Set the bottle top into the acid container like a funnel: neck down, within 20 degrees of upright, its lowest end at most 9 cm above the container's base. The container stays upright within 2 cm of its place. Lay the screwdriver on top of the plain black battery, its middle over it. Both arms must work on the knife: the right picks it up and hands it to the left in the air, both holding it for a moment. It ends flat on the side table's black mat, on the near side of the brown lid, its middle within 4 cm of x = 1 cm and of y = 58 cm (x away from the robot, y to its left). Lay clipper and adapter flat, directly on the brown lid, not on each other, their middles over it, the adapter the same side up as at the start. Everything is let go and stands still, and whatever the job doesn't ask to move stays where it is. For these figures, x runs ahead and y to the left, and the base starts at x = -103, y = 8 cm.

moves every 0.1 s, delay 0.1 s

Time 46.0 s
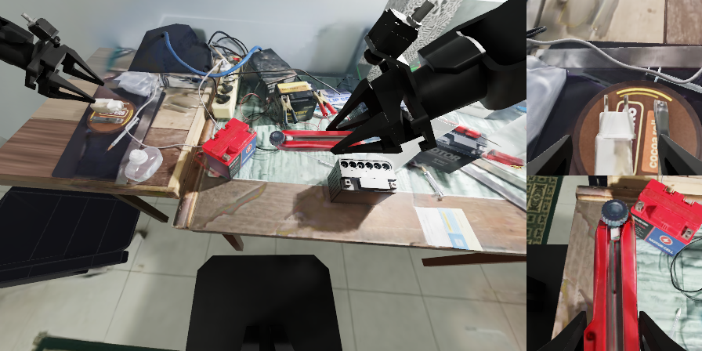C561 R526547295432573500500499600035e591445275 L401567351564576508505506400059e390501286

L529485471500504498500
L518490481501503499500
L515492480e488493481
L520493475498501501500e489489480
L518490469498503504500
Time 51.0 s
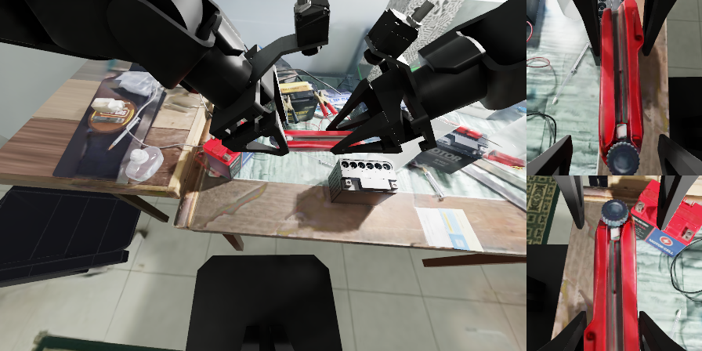C561 R526547295432573500500499600035e591445275 L510546297564577500500500400059e405485295

L507503497
L504501498
L501500499
hold
hold
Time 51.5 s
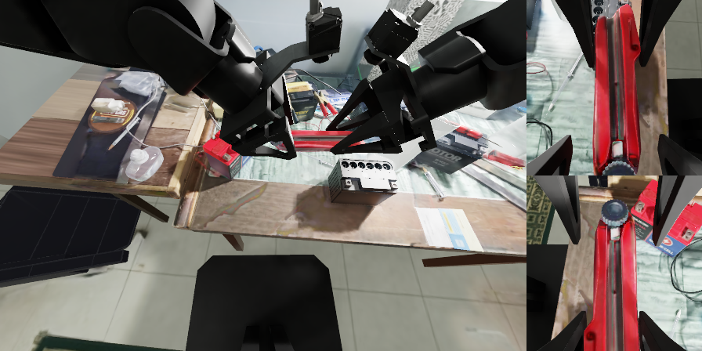C561 R526547295432573500500499600035e591445275 L512547296564577499499499400059e407486297

hold
L499499499500500500460
L499499498500500500460
L499499498500500500460
L499499499500500500469
L499499499500499500469
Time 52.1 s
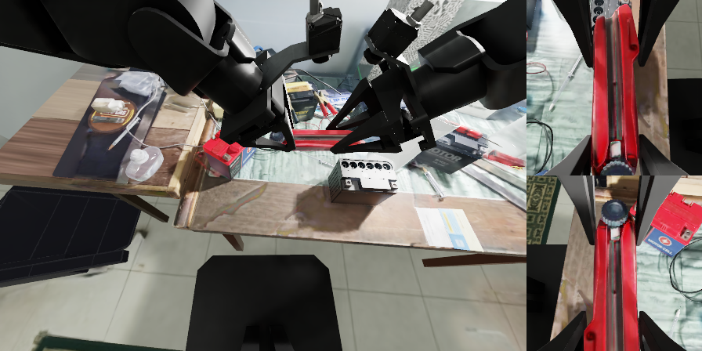C561 R526547296432573501500499600035e591445275 L512547296564577499499500400032e407486297

L499499499500499500469
hold
hold
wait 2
R500499500500500500517
R500499500500500500517
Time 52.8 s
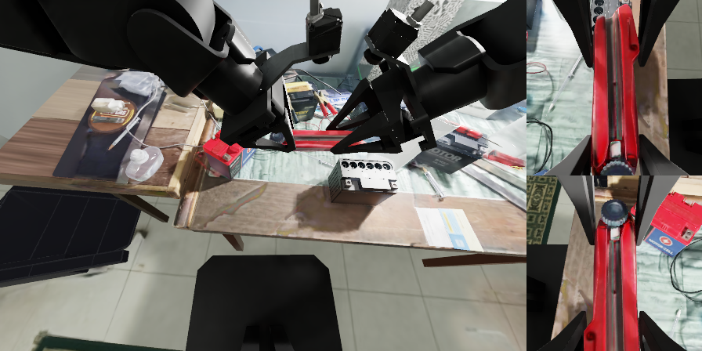C561 R526547296432573500500499600036e591445275 L512547296564577499499500400032e407486297

R500499500500500500516
hold
hold
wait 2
R510488500
R519477500
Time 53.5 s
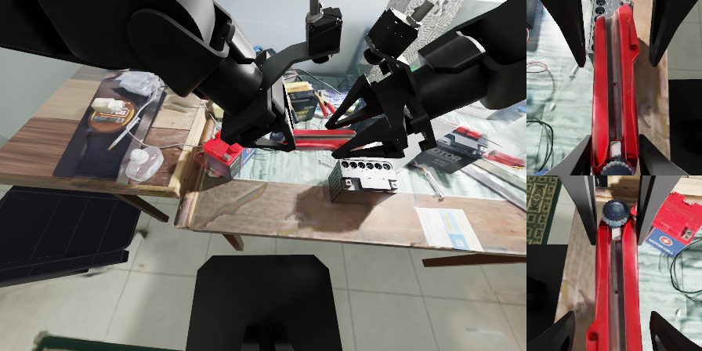C561 R526546293432573497498502600051e593444272 L512547296564577499499500400031e406486297

R530472510502505497500 L490499501
R534477514502507495500 L481499503
R533482514502508495500 L476498505
R532487516502509493500 L469500504500499500490
R533491516501510492500 L465500502
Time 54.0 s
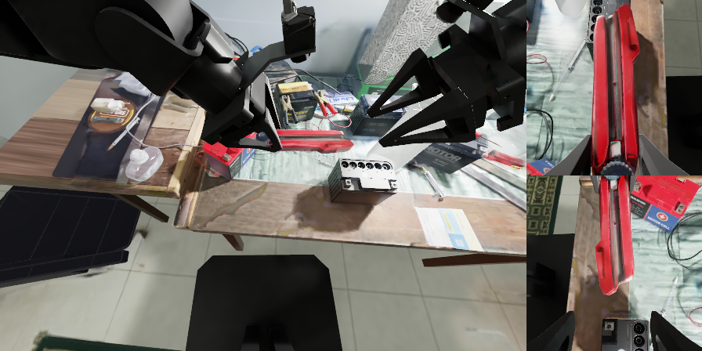C561 R541538296438578501507504600052e598440261 L504547295564577498497499400031e399488291

R534494516500511491500e503494483 L460500507500499500490
R522495512501507494500e503496488 L475498507e476508478
R520493512501506495500 L475498513501499499490e479509479
R528495511500508492500 L471498513501502498490
R534493515501511490500 L461501519500499499490
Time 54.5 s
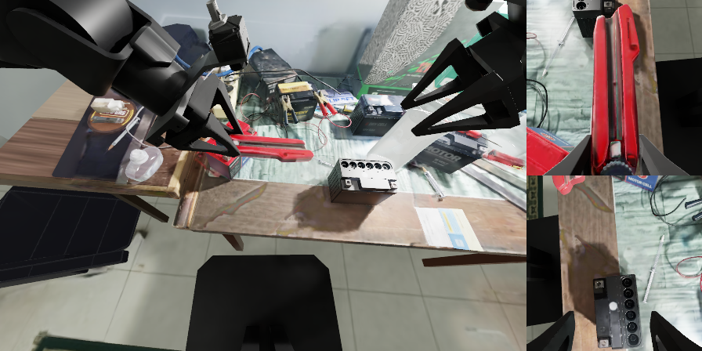C561 R554538300449586505520506598052e598438256 L489548294563577493490499401031e387491280

R522493511501507494500 L474501518500497500490
R522494511501506494500e497495493 L475501517500497500490
R528495511500508491500 L469502513500501500490
R534493514500511490500 L460503518500499500490
R522492511501507493500 L472502517
